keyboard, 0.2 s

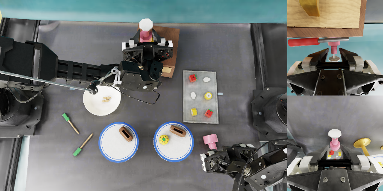R 232 726 39, -7 94 34, -98 0 -20, 39. L 5 639 412, -5 35 93, -100 0 -5, 38. Camera 787, -1 96 29, 100 1 0

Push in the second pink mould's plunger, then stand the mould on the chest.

R> a1 f11 w3
